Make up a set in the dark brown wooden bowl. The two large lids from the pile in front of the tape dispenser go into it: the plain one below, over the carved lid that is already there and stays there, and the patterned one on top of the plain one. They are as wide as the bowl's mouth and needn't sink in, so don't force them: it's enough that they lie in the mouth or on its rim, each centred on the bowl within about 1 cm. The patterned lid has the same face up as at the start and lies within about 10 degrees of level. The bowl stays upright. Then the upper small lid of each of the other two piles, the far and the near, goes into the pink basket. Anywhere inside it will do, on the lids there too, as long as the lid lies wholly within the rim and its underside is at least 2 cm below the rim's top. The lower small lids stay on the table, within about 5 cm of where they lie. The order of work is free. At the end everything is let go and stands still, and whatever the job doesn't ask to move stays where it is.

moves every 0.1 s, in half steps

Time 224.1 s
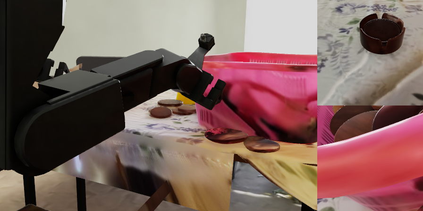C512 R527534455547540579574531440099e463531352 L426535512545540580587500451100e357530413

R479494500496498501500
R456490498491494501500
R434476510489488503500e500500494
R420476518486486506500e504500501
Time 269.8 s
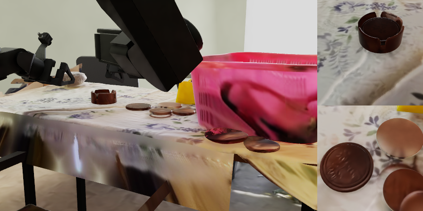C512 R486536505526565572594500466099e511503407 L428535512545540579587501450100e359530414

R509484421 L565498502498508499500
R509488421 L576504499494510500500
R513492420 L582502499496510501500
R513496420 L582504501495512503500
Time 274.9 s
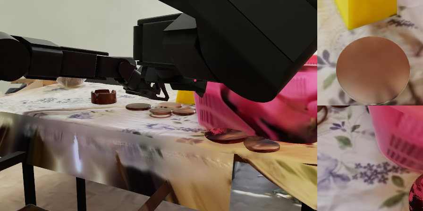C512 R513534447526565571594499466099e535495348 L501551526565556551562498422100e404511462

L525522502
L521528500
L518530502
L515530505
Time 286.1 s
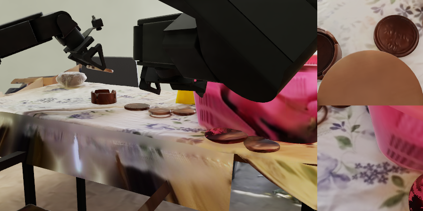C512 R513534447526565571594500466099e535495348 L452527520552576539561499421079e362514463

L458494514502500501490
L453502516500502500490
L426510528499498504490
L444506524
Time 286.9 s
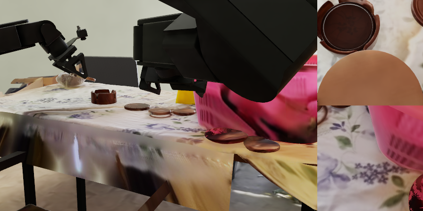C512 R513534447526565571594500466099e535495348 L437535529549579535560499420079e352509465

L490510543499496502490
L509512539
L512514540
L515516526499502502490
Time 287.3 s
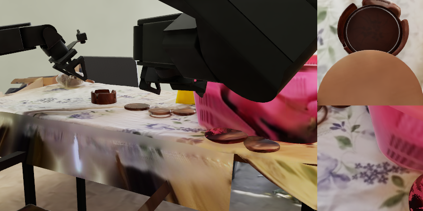C512 R513534447526565571594500466099e535495348 L436538537548580536561499421079e353507469

L515510511
L523502507
L530500505
L532500506
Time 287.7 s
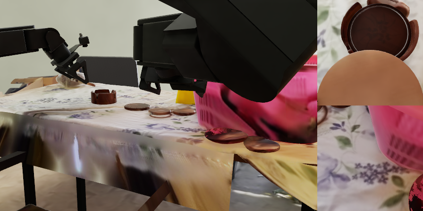C512 R513534447526565571594500466099e535495348 L437541539547581536561500421079e355506470

L530500505
L524498504
L525498502
L526498504
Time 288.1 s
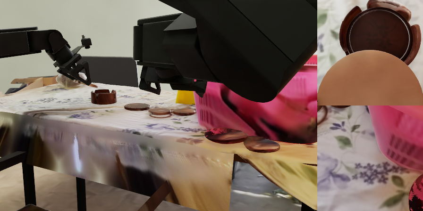C512 R513534447526565571594500466099e535495348 L438542540547581536561500421079e356506471

L527496502
L523492499
L520492498
L518492497
L518490497
L520490498
L520492498
L518490497
L518490497
L520490496
L520490496
L520490498
L518490497
L518490495
L520490496
L520490498
L520490498
L518490495
L518490495
L520490496
L520490496
L520490496
L520490496
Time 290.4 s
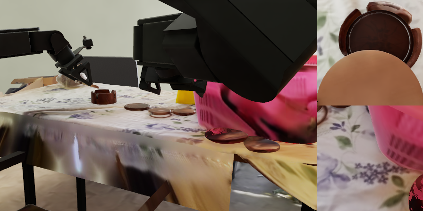C512 R513534447526565571594500466099e535495348 L439542541547581536561500421079e358506472

L520490496
L515492499
L506494500
L503496499
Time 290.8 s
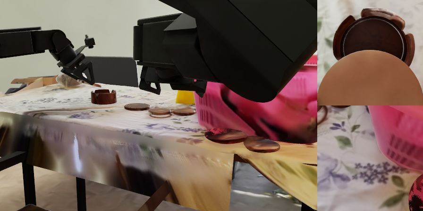C512 R513534447526565571594500466099e535495348 L441542541548580536561499420079e359506472

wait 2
L509504505
L516510509
L522514509
L520520509
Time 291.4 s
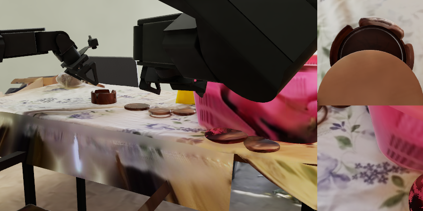C512 R513534447526565571594500466099e535495348 L444543542549580536560500420079e362505473

L518520510
L517518512
L519514512
L519514512
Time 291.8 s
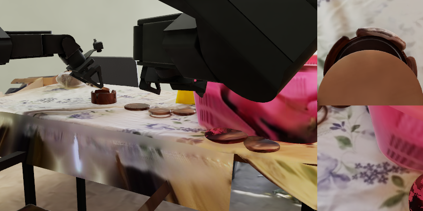C512 R513534447526565571594500466099e535495348 L448545545548580536560500420079e366504475

L519512512
L515510511
L511506510
L510506508
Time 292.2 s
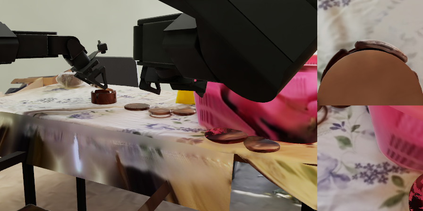C512 R513534447526565571594500466099e535495348 L451546547548580536560499420079e369503477

L512504508
L509502505
L509502505
L508504507
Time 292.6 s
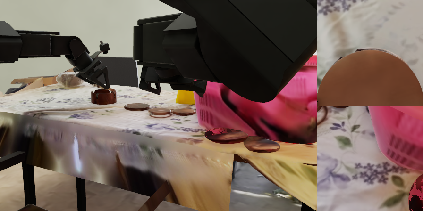C512 R513534447526565571594500466099e535495348 L452547548548580536561499420079e371502478

L509504505
L506502502
hold
hold
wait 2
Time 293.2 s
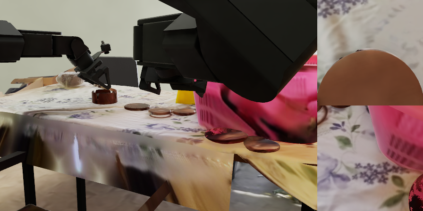C512 R513534447526565571594500466099e535495348 L453547549548580536561499420079e372501479

hold
hold
hold
L503500499500500500522
L500500500500500500522
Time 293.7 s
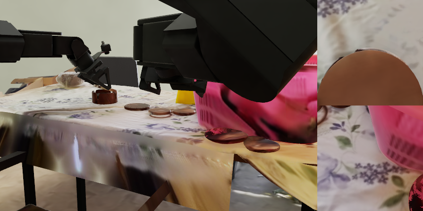C512 R513534447526565571594500466099e535495348 L453547549548580536560499420089e373501479

L500500500500500500520
hold
hold
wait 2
L497478497
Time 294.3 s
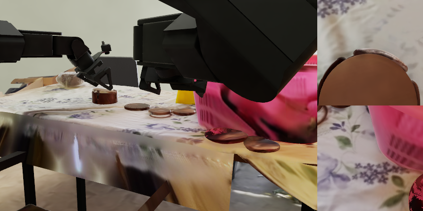C512 R513534447526565571594500466099e535495348 L453547548547581535560499420100e372502478

L491456495
L495424477504498495500
L491408463504496495500
L494428448504496493500
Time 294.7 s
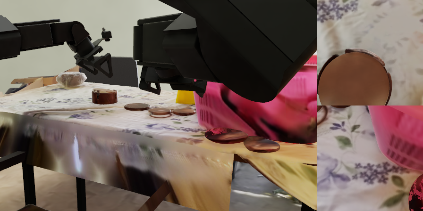C512 R513534447526565571594500466099e535495348 L454534543547581536562499421100e371503477

L503450440506496494500
L508464431504498495500
L508476454
L522490452502500494500
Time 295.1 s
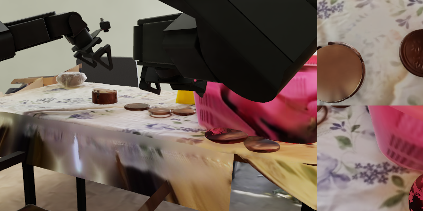C512 R513534447526565571594500466099e535495348 L456528533547579539564500423100e369508471

L525504443501496496500
L539514420499500496500
L528512440
L531522455499502496500
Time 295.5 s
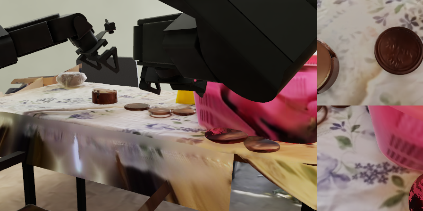C512 R513534447526565571594500466099e535495348 L461529524548578541565500424100e373513466

L532536466501496496500
L546556448
L531548457496500501500
L515548486
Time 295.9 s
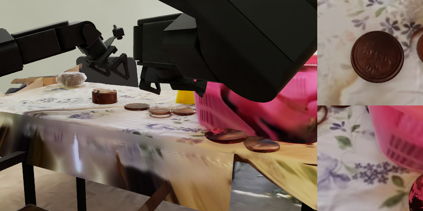C512 R513534447526565571594500466099e535495348 L470534518550576543566500425100e378516462

L511550504
L517554499
L518544495497498501500
L515530501
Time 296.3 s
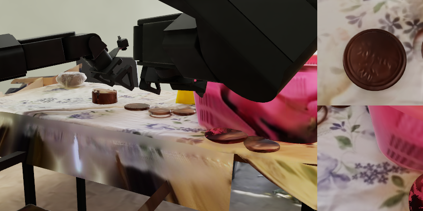C512 R513534447526565571594500466099e535495348 L473543519549576543567499426100e381516461

L510522503
L506518506
L506514508
L506514506
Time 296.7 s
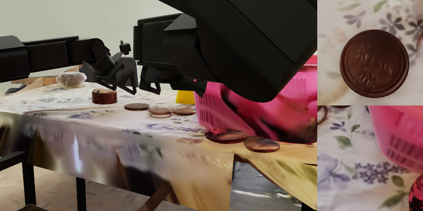C512 R513534447526565571594500466099e535495348 L474546520548576543567499426100e383516461

L507514504
L507514504
L506510502
L502506501
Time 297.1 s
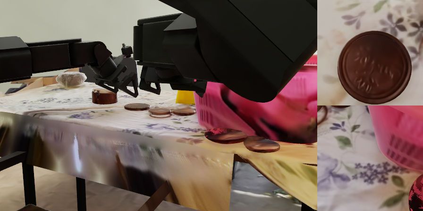C512 R513534447526565571594500466099e535495348 L475548521548576543567499426100e384515462

hold
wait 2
L508508502
L513516504
L517524506
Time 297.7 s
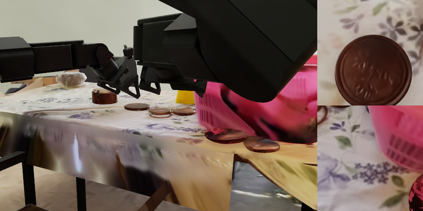C512 R513534447526565571594500466099e535495348 L477549522549576543567499426100e386515462

L517528506
L516528509
L513528511
L511524510
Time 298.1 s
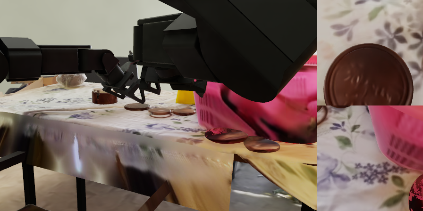C512 R513534447526565571594500466099e535495348 L481554524549576543567499426100e390513464

L510522508
L505514504
L505510504
L504508506
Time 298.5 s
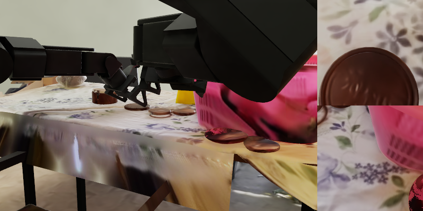C512 R513534447526565571594500466099e535495348 L482556526548576543567499426100e392512465

L506510506
L505512504
L501516503
L501518503
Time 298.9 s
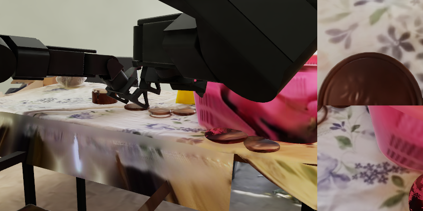C512 R513534447526565571594500466099e535495348 L483558527548576544567500426100e394511465

L500512500
L501506498
hold
hold
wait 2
